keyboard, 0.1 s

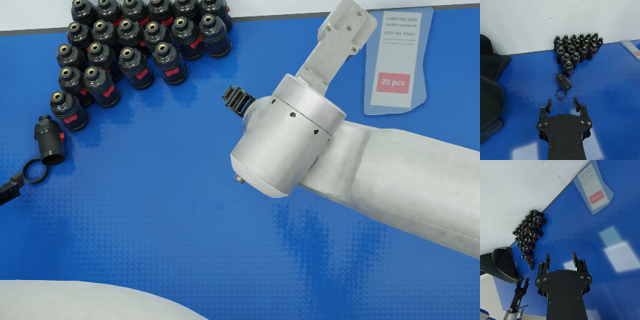R -113 695 407, -21 80 56, 73 51 -45, 57. L -494 784 399, 29 62 73, 95 -9 -29, 58. Camera 861, -17 88 44, 98 19 0

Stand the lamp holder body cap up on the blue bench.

R> d1 i2 q8 l6 z2 L> d5 r2 w3 k2 q3
